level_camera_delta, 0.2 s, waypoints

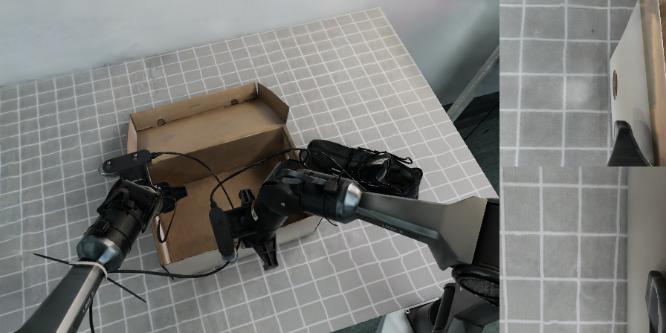R -6 703 208, -25 97 -7, -31 -1 95, 3. L -191 699 289, -13 91 40, 95 0 31, 36. Camera 810, 0 89 46, 100 0 0

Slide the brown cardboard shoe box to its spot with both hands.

R500500500500500500498 L497466498500499500501
